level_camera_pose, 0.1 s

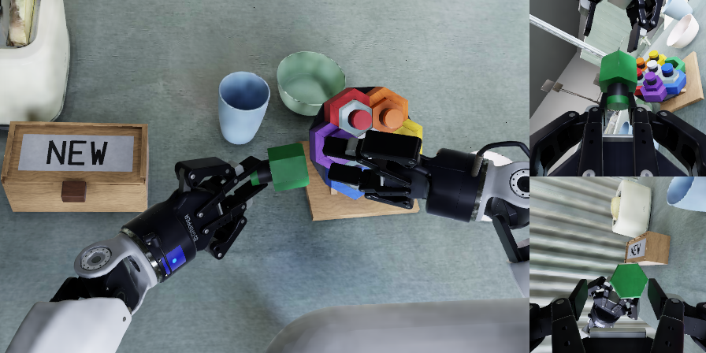R 156 609 425, -92 23 32, 29 95 14, 68. L 69 647 421, 73 -1 68, 31 89 -33, 27. Camera 845, 11 83 54, 99 -13 0
R539652356408523532529595514068 L517662355573499568531589467027

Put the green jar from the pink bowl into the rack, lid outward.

R541652356408524532529595514068 L513664357576505564517595472000
